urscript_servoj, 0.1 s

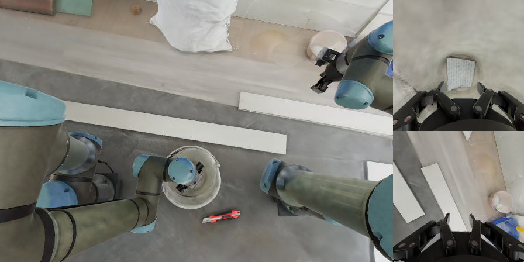R joints 65 -96 132 -140 -93 100, 442 -487 252, 20 -15 -97, 80 -55 26, 56. L joints -8 -68 144 -173 -95 35, 60 15 55, -9 -10 -99, 75 -67 0, 88. Camera 79 1 884, 24 0 -97, 1 -100 0
servoj([1.1327, -1.6747, 2.3032, -2.4514, -1.6316, 1.7390]) # right
rq_move(91) # right
servoj([-0.1337, -1.1824, 2.5066, -3.0140, -1.6599, 0.6067]) # left
rq_move(0) # left

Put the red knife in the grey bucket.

servoj([-0.1330, -1.2477, 2.5012, -2.9460, -1.6601, 0.6075]) # left
